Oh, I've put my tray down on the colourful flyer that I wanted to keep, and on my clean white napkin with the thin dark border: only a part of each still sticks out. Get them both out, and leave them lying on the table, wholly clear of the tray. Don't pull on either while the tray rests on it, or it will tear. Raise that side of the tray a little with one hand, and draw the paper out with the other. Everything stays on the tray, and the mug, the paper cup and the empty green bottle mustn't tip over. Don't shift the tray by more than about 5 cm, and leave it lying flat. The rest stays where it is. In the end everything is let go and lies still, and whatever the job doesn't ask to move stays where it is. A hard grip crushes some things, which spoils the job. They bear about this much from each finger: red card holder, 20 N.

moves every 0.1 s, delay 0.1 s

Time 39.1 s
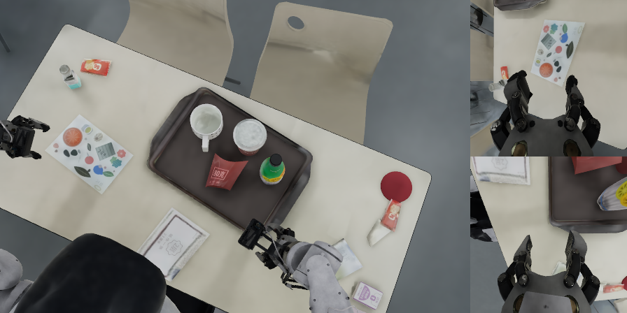C577 R517857277457586528554499584071e558784184 L371854344571571505472534410071e321753285

hold
hold
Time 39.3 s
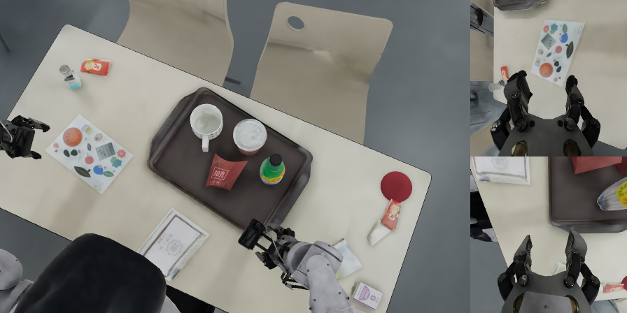C577 R517857277457586528554499584071e558784184 L371854344571571505472534410071e321753285

done
